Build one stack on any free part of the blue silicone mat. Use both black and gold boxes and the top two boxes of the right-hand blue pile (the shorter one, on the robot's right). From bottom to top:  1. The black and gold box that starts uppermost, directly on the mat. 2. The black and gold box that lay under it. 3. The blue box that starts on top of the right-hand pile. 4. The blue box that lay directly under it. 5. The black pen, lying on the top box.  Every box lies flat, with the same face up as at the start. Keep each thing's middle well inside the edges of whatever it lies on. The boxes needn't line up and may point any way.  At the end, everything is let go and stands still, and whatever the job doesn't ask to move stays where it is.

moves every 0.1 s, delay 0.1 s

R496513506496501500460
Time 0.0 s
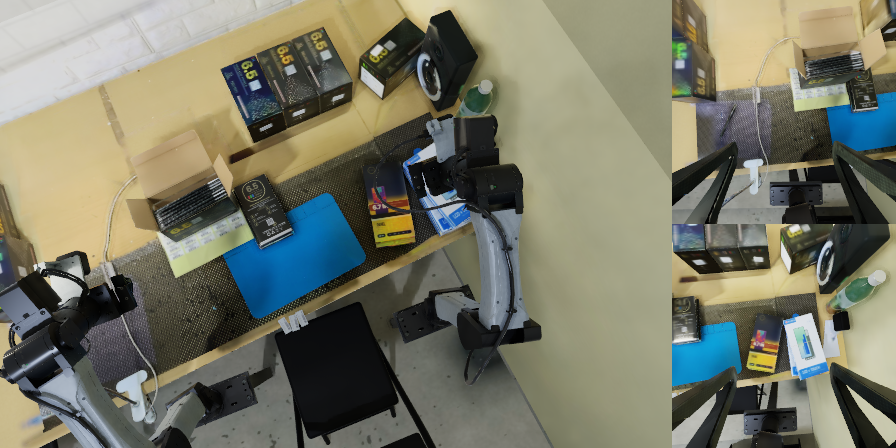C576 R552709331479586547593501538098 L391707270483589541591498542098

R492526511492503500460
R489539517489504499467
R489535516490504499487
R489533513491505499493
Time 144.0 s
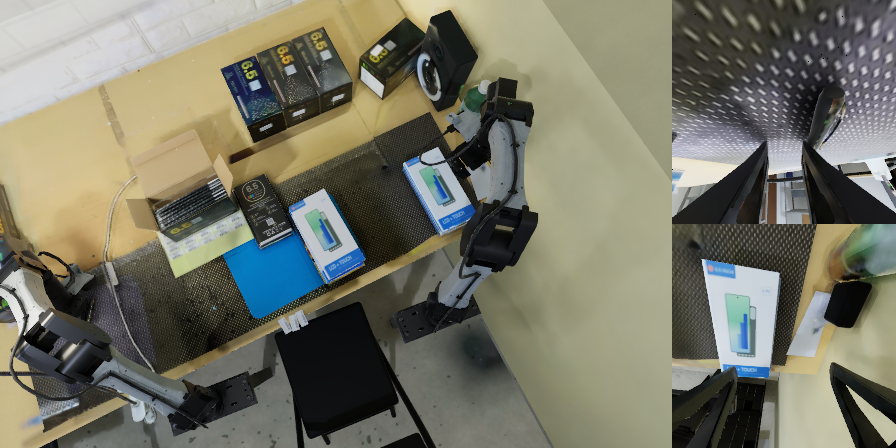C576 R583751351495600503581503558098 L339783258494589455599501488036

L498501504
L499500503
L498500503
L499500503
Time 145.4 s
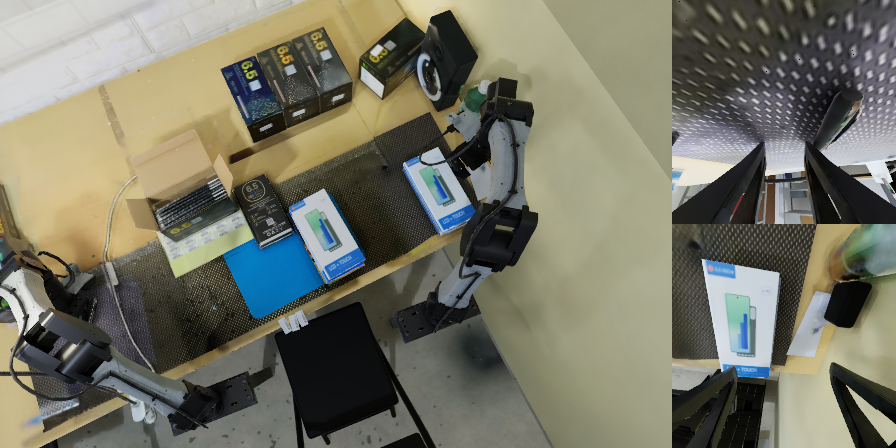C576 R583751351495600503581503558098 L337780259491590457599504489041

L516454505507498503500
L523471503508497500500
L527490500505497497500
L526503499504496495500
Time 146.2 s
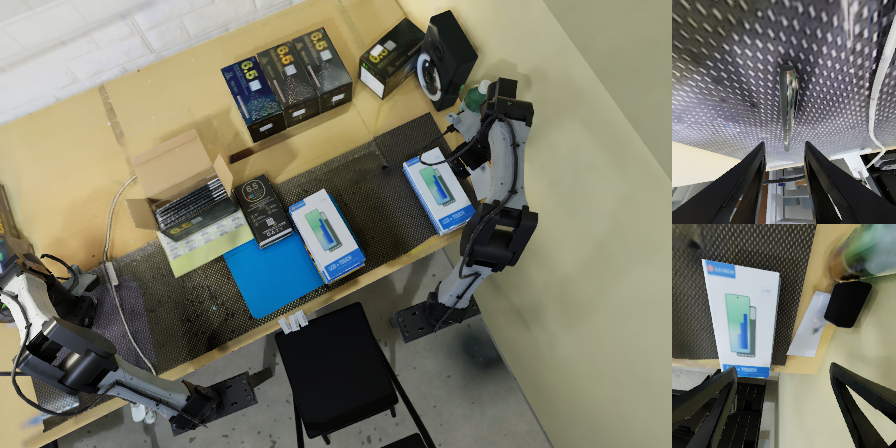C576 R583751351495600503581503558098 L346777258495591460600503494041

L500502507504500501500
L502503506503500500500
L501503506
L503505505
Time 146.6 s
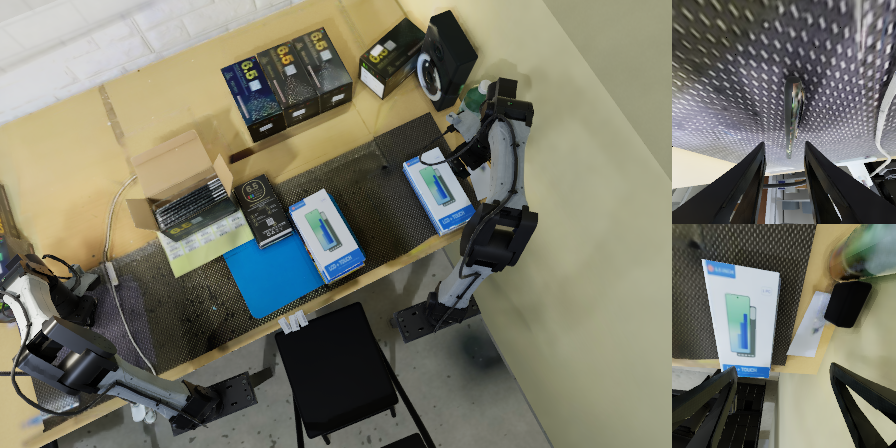C576 R583751351495600503581503558098 L345779258493592462600505494041

L504507504
L504506504
L504507503500500498500
L505507503
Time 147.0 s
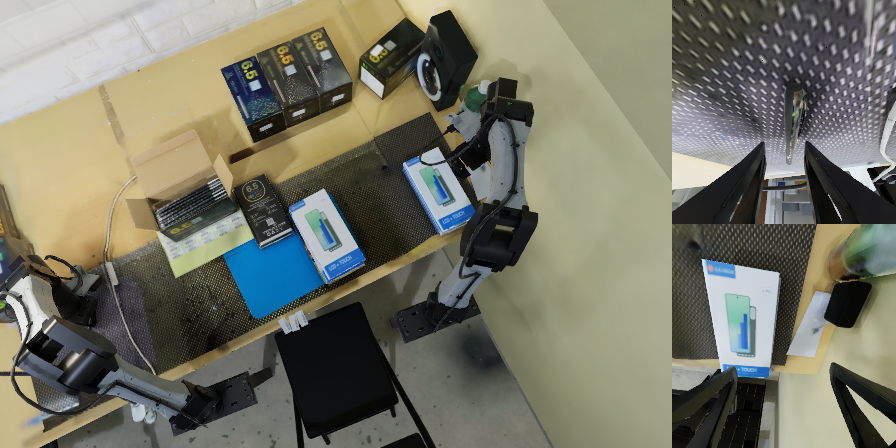C576 R583751351495600503581503558098 L345781258493592462600505495041

L505506502500500497500
L506506502499500496500
L506505502499500496500
L506504502500500497500
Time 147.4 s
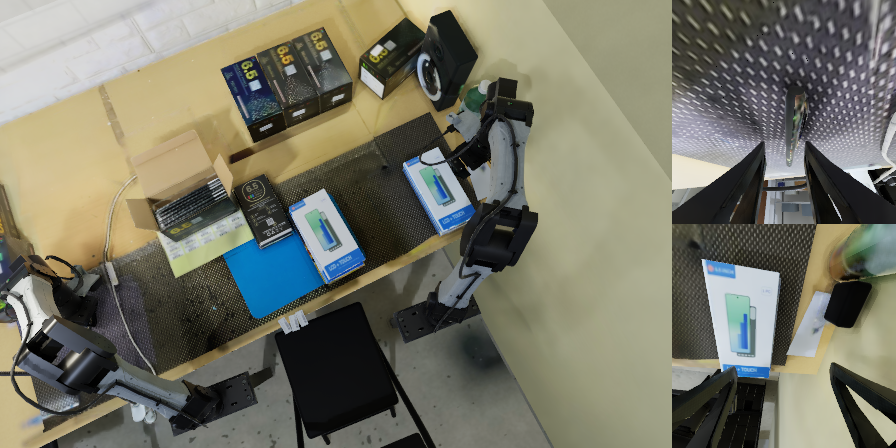C576 R583751351495600503581503558098 L345782258493592462600505495041

L505502503500501497500
L505501503
L505501503
L505501503
L505501503
L505501502
L504501501
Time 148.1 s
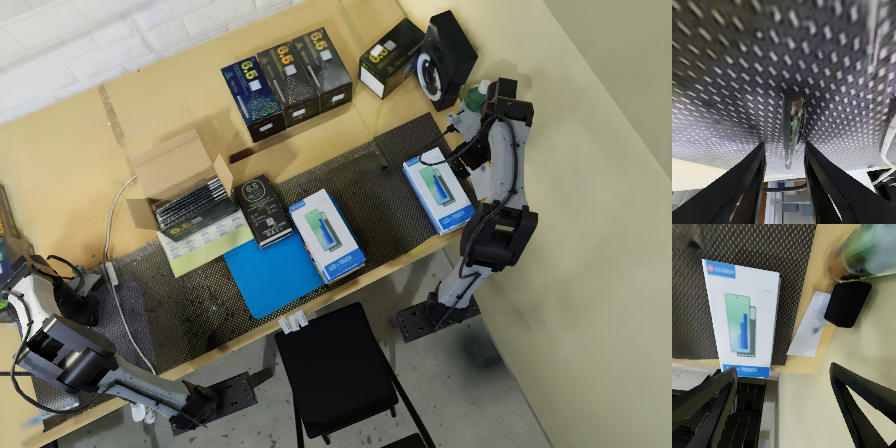C576 R583751351495600503581503558098 L346783259494592462600504494041

L503500500
L502500499
L502500499
L502500499
L502500499
L502499499
L502499499
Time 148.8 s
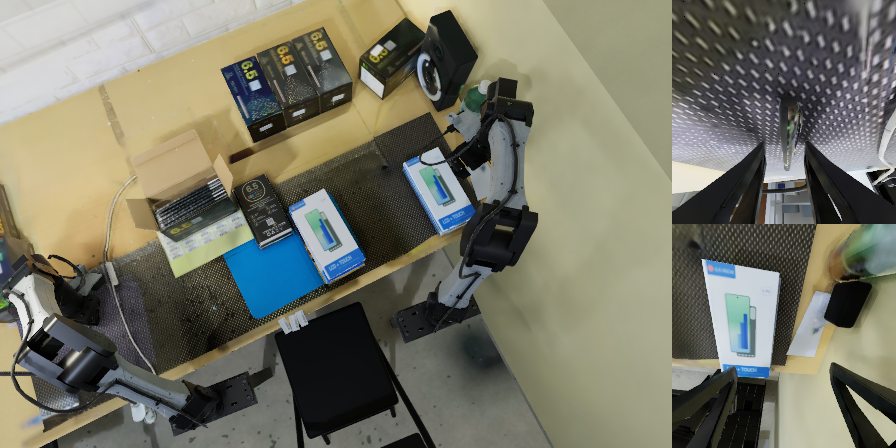C576 R583751351495600503581502558098 L346783259495592462600504494041

L501498499
L501498499
L501498499
L501498499
L501498499
L501498499
L501498499
L500498500
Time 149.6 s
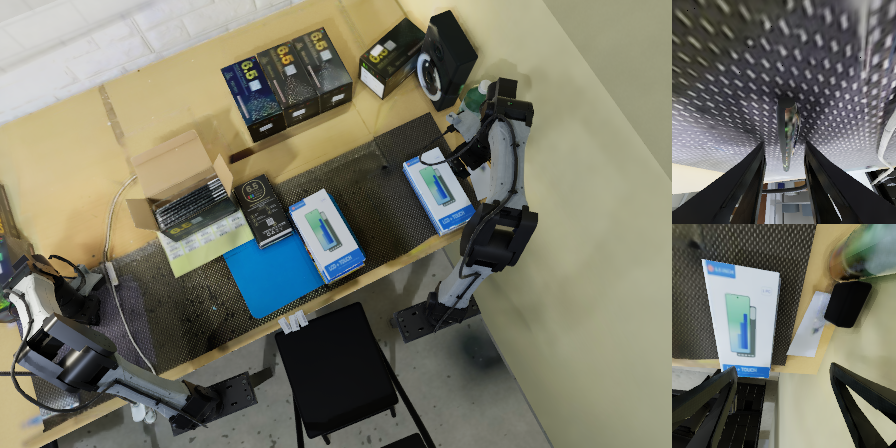C576 R583751351495600503581502558098 L347783259495592462600503494041

hold
hold
hold
hold
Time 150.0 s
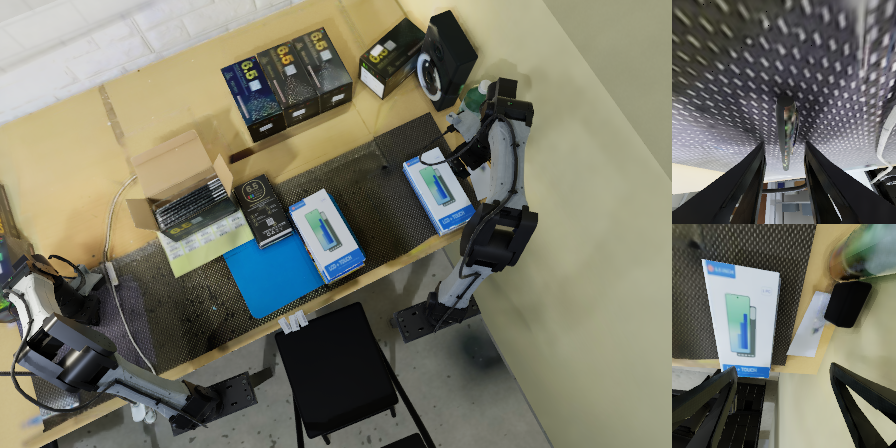C576 R583751351495600503581502558098 L346783259495592462600503495041

hold
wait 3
L500500500500500500495
L500500500500500500495
L500500500500500500490
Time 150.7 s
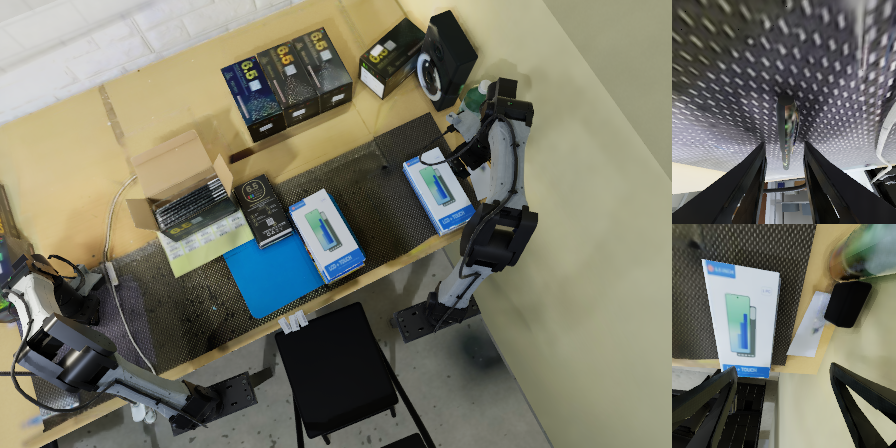C576 R583751351495600503581502558098 L346783259495592462600503494037

L500500500500500500490
L500500500500500500490
L500500500500500500490
L500500500500500500490
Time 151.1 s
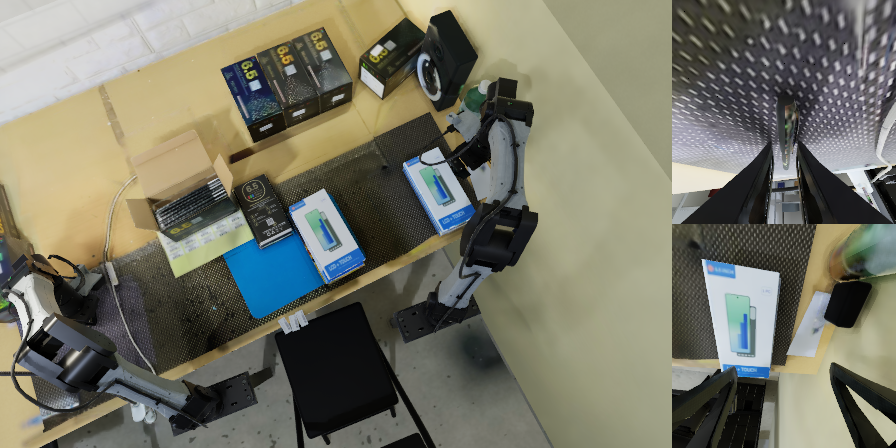C576 R583751351495600503581502558098 L346783259495592462600503494020

L500500500500500500490
L500500500500500500491
L500500500500500500493
L500500500500500500494
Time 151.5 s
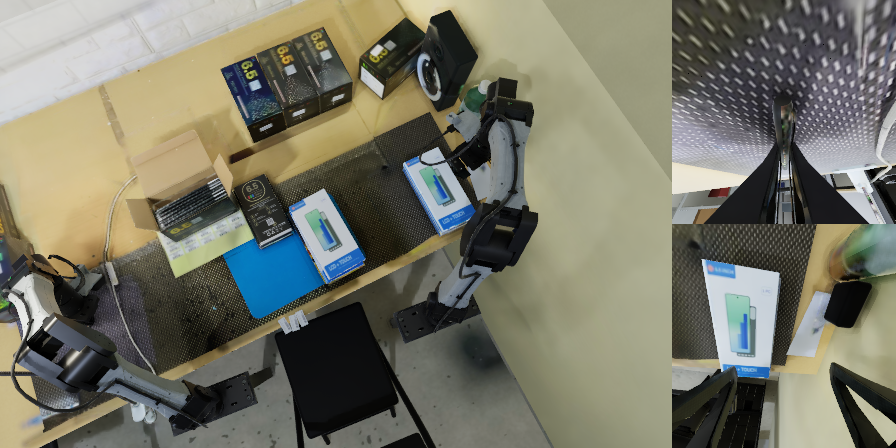C576 R583751351495600503581502558098 L347783259496592462600503494011

L500500500500500500495
L500500500500500500495
L500500500500500500505
hold
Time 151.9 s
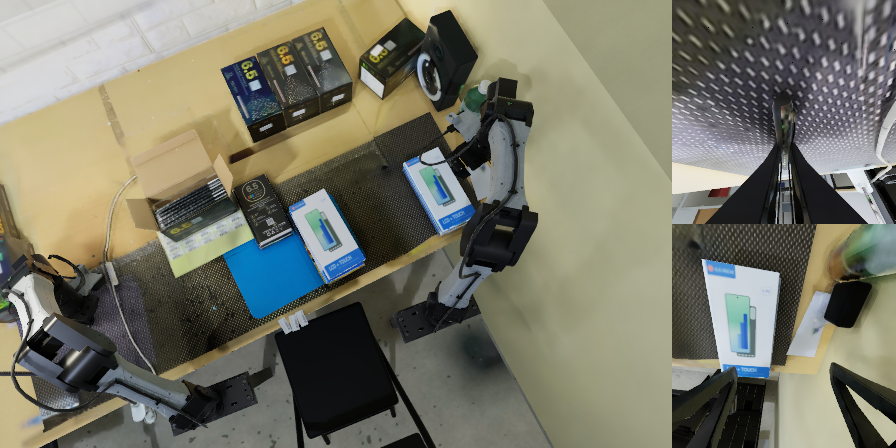C576 R583751351495600503581502558098 L347783259496592462600503495011

hold
hold
L502475503502499502500
L505451506504499504500
L521441507504496504500
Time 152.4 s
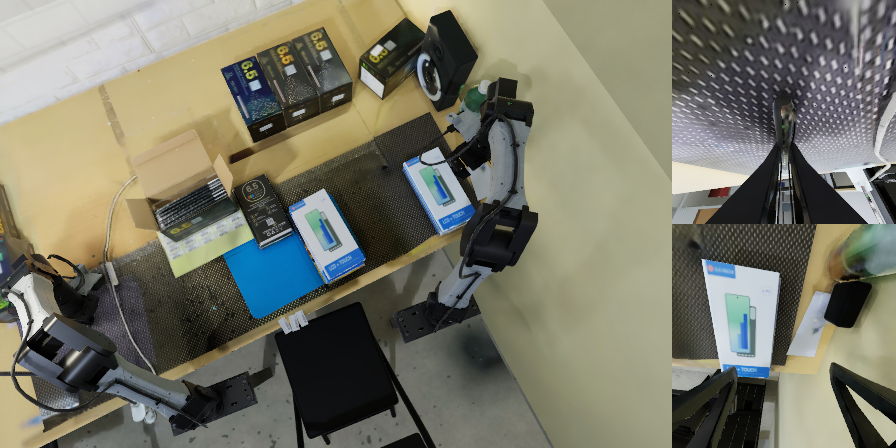C576 R583751351495600503581502558098 L347780259496592461600502494011

L536435506505493505500
L546444505506490505500
L549458503506487504500
L550472500506485503500
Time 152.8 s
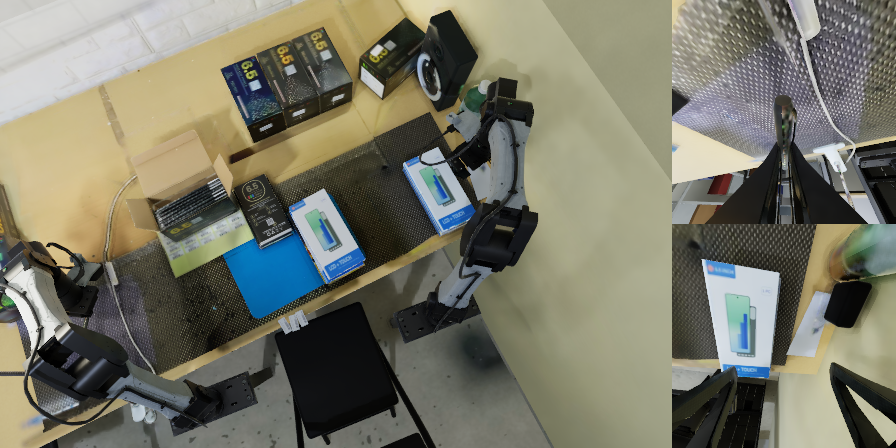C576 R583751351495600503581502558098 L357764264493594467600507497011

L534484498504487502500
L534484499506487503500
L536483500507485504500
L544480501508484505500
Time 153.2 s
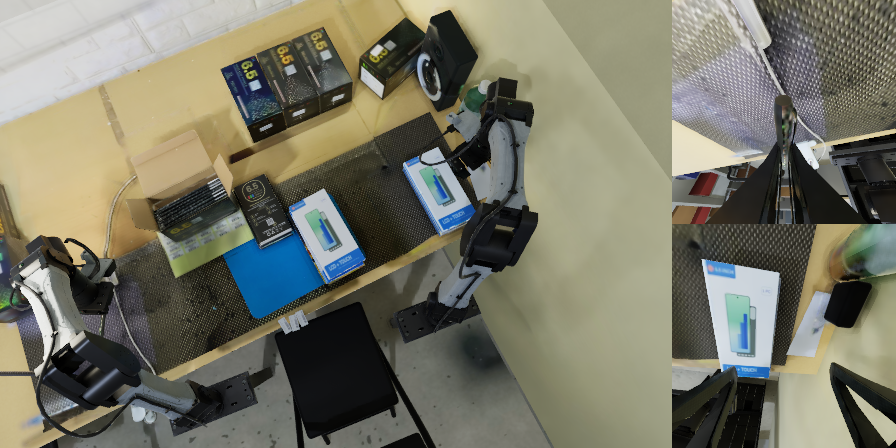C576 R583751351495600503581502558098 L368761265496595468599507507011

L533482503508487505500
L533484502508486504500
L536487500508483503500
L543486500508482502500
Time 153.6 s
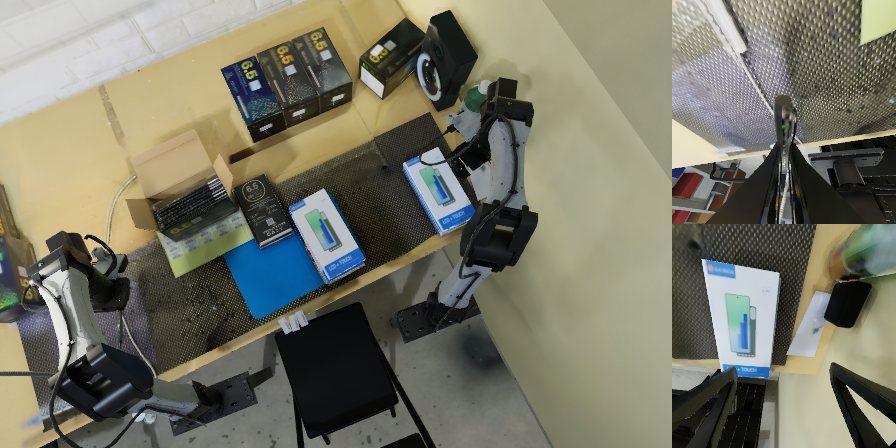C576 R583751351495600503581502558098 L379757267495596473598510517011

L534487501508485502500
L533487502508484502500
L536489501508482501500
L544489502508480501500
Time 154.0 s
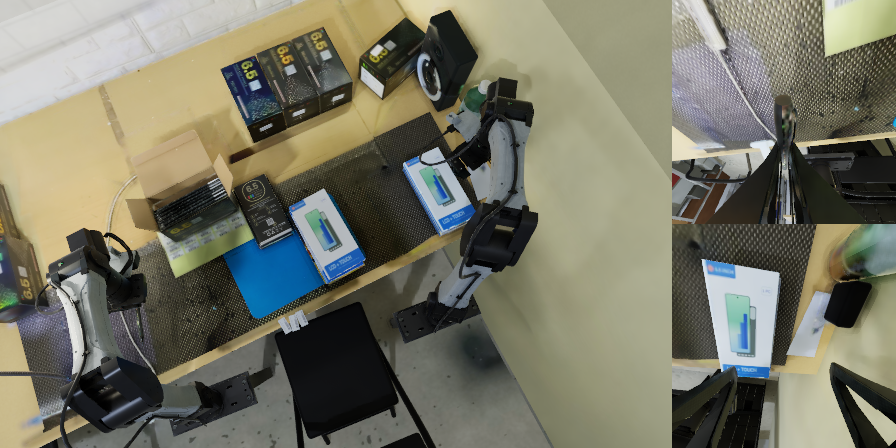C576 R583751351495600503581502558098 L389754269497597478595510529011

L534489501507484500500
L532489503507482500500
L534490504507480499500
L541489506507479498500
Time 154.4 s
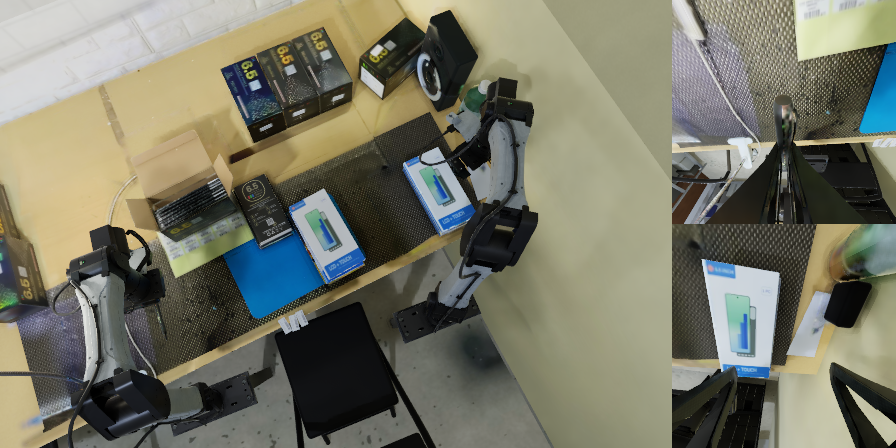C576 R583751351495600503581502558098 L399752272500598482591508541011

L545488511507478497500
L543488514506477496500
L541488519506476496500
L528488517506480497500
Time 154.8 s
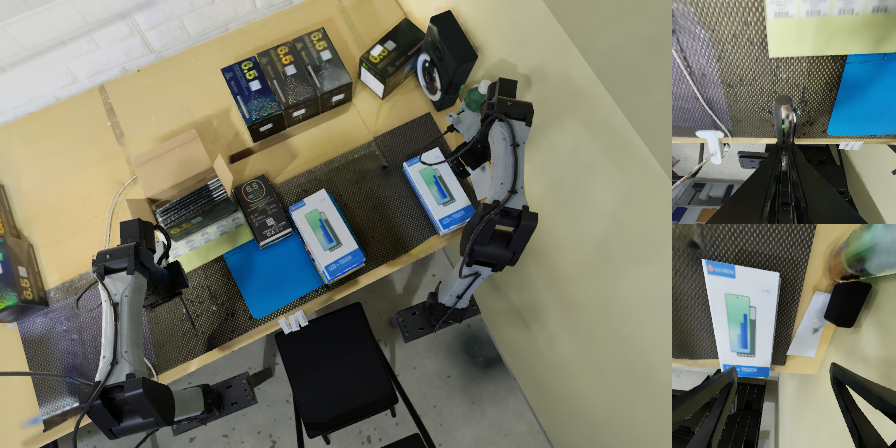C576 R583751351495600503581502558098 L413749276505599486584503554011

L528490518504481496500
L532493518502481495500
L539493521502481495500
L531494516502484496500
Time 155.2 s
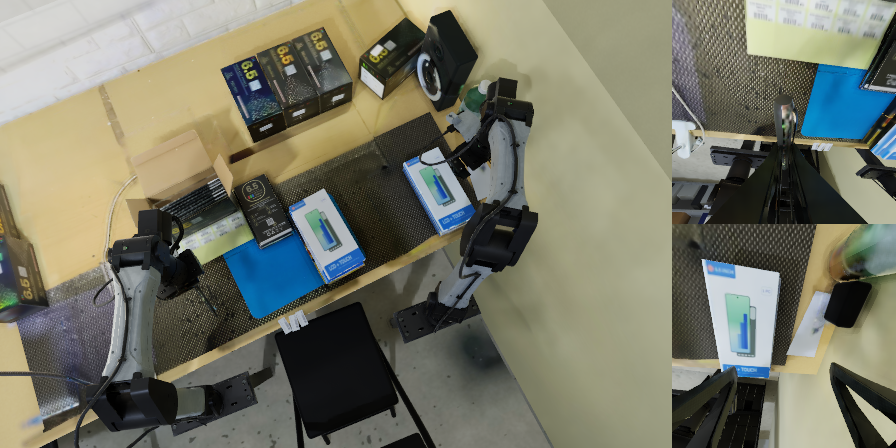C576 R583751351495600503581502558098 L422747282510599489576500565011

L530493516501483495500
L531493518501482495500
L537493522500482495500
L531495516501486495500
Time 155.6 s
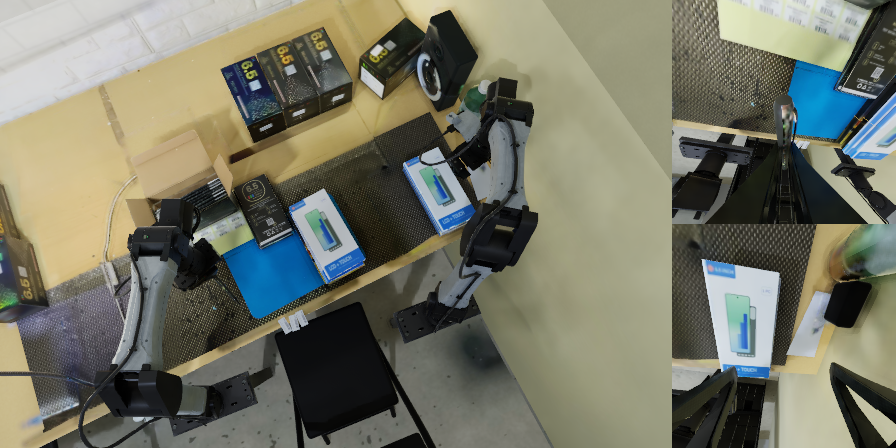C576 R583751351495600503581502558098 L432746287515598490568497574011

L530496517500485495500
L532496518499485495500
L539496523499484495500
L532497516499487496500
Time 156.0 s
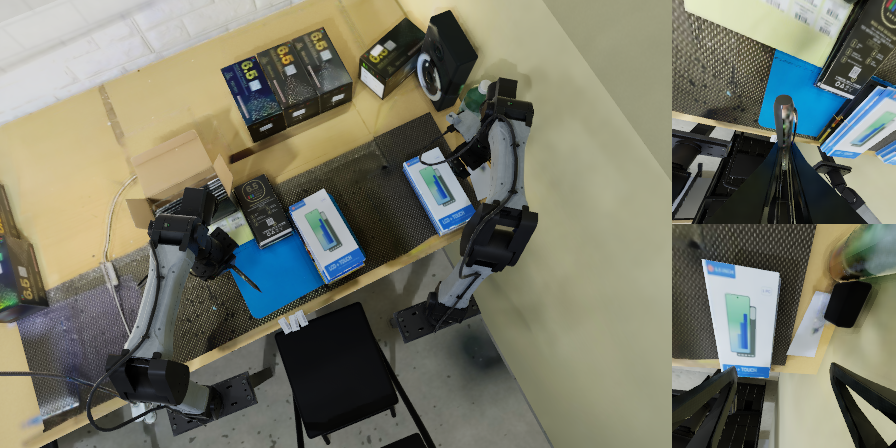C576 R583751351495600503581502558098 L442746293520598490560496580011

L531498514498487496500
L532498516498486495500
L539499520498486495500
L532500514498489496500
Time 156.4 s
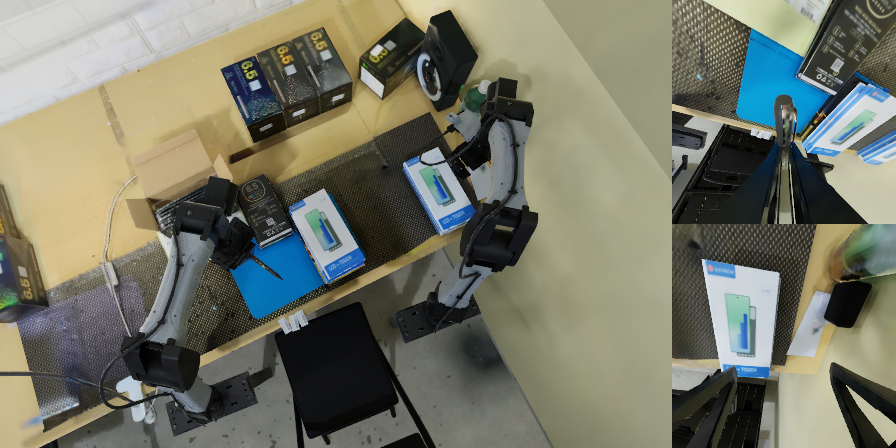C576 R583751351495600503581502558098 L453747298524596489551497586011

L533501513497488496500
L534502514497487496500
L540504517497487495500
L532504511497490496500
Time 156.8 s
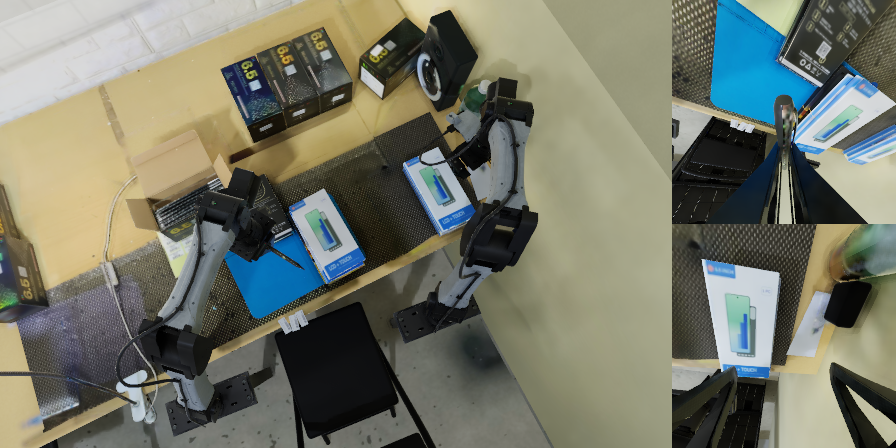C576 R583751351495600503581502558098 L462748302527596488545498589011

L532505511496489496500
L534505512496489496500
L541507514496488496500
L532507508496491496500
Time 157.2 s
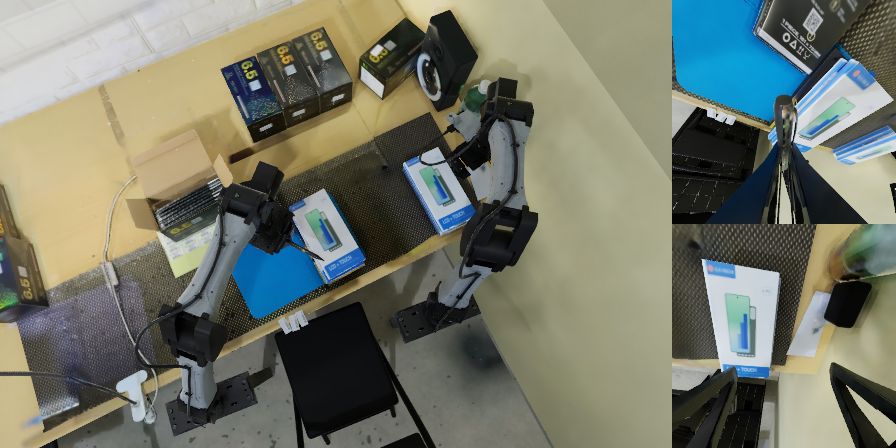C576 R583751351495600503581502558098 L472751306530594487539500592011

L531509508497491496500
L528509512498491496500
L528509516500491496500
L524514515501493497500
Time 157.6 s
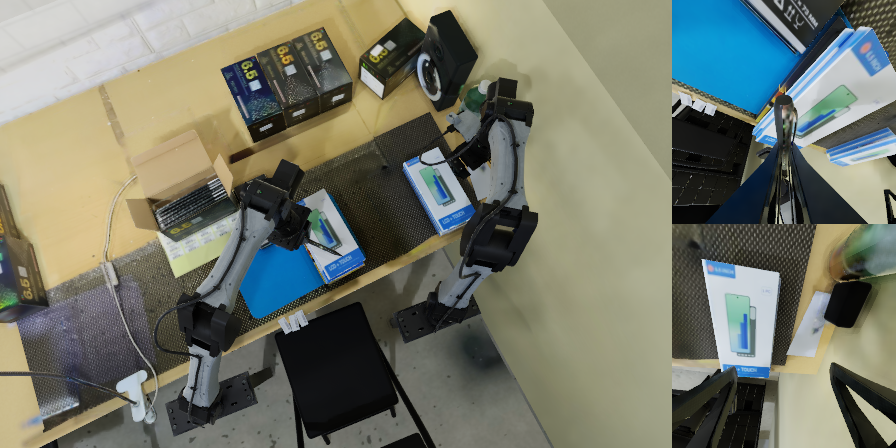C576 R583751351495600503581502558098 L481755307533593485534504594011

L518515514502495497500
L514512517504496497500
L510507517504496496500
L509506515504497497500
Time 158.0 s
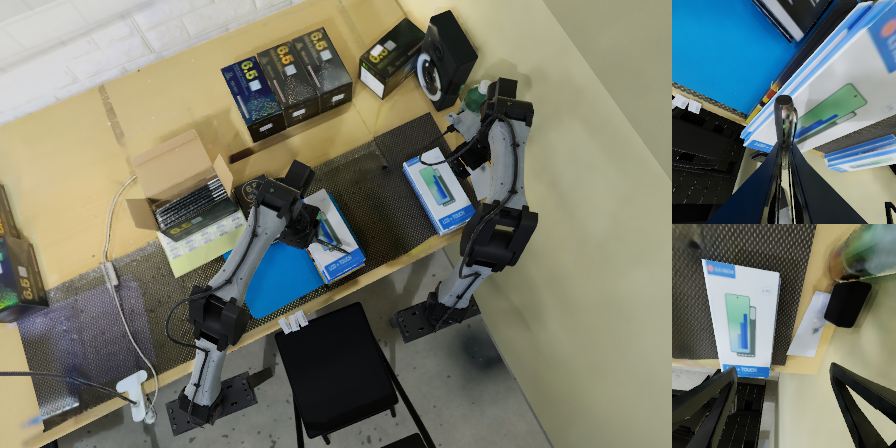C576 R583751351495600503581502558098 L484760308532593483532506595011

L509506514504497497500
L509507514504497497500
L509508513504498497500
L508507512504498497500
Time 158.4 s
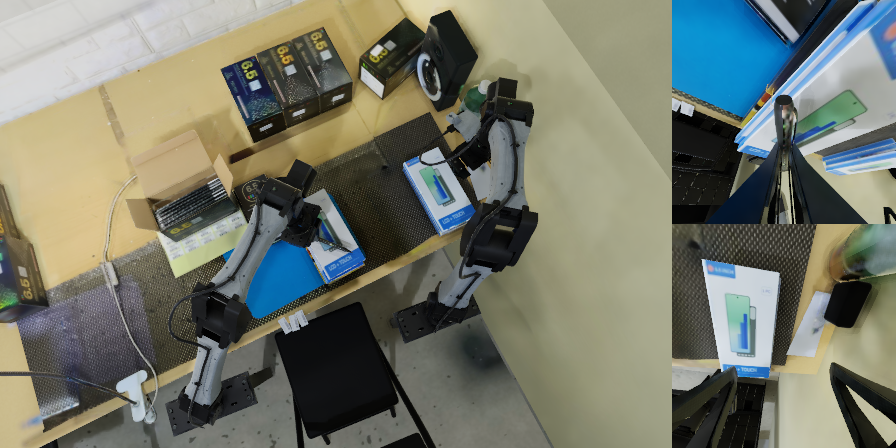C576 R583751351495600503581502558098 L484763309533593483531506595011

L508507511503498497500
L507508510502498498500
L506508509502498498500
L506505509502498498500
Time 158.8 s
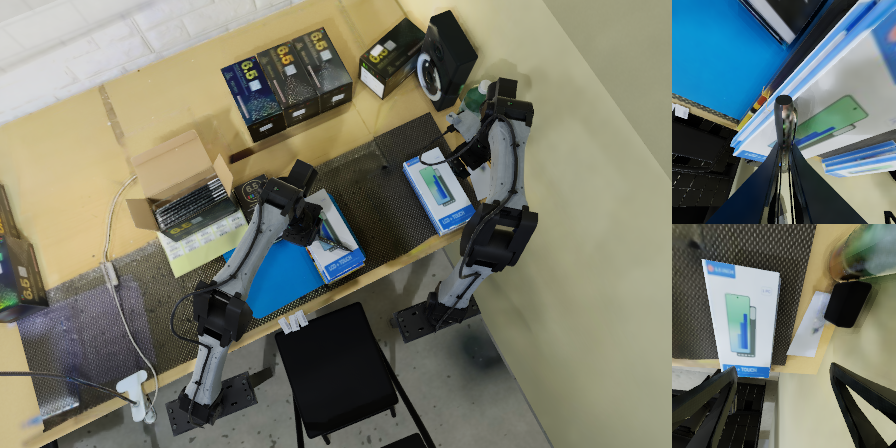C576 R583751351495600503581502558098 L484765310532593483531507595011

L506500509503498497500
L506499509504498497500
L506499508503498497500
L506499508503498497500
L506499508503498497500
L506499508503498498500
L506499508503498498500
L505499507503498498500
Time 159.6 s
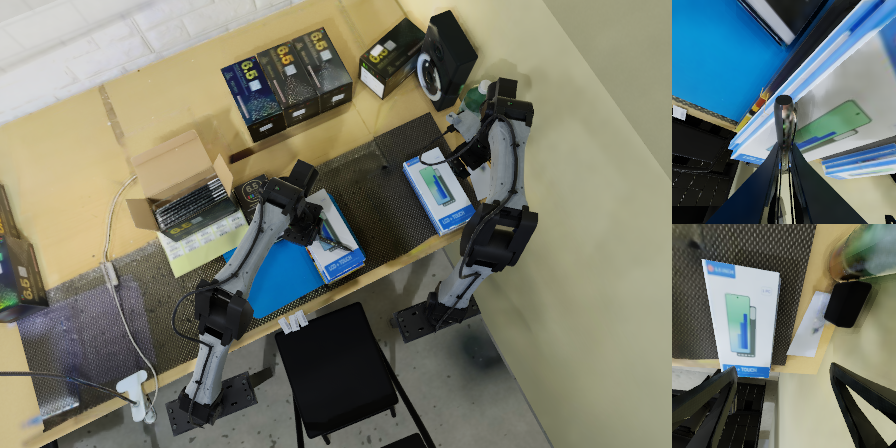C576 R583751351495600503581502558098 L485765310533593483531506595011

L505500507503498498500
L504501507503499498500
L504500506503499498500
L503500505502499498500
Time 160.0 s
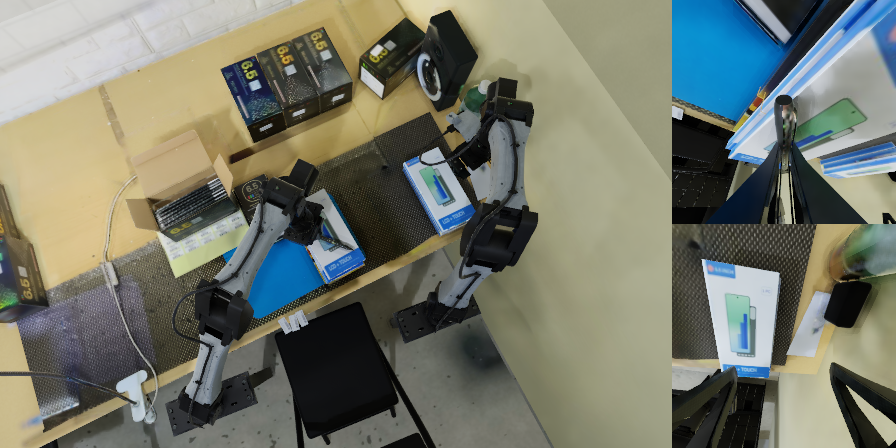C576 R583751351495600503581502558098 L485765311533593484530506595011

L503500505
L503500504
L503500504
L503501504
L503501504
L503501504
L503501505
L503501504
L502501503
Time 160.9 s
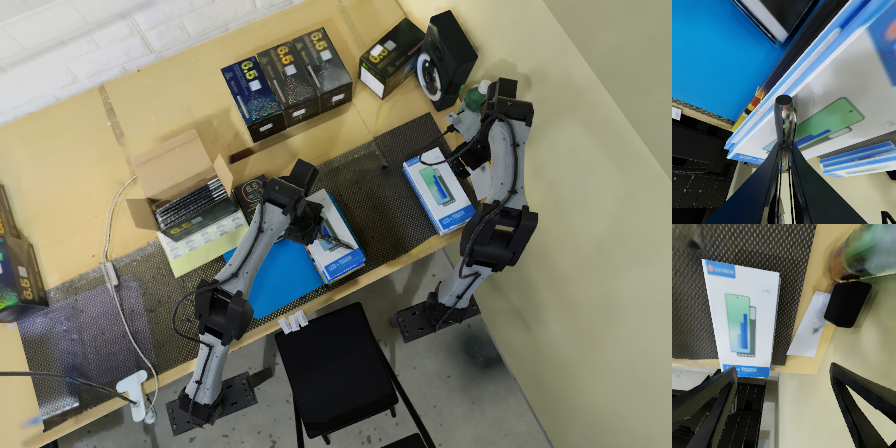C576 R583751351495600503581502558098 L485765311534593485530505595011

L502501503
L501501502
L501501502
L501501502
L501501502
L501501502
L501501502
hold
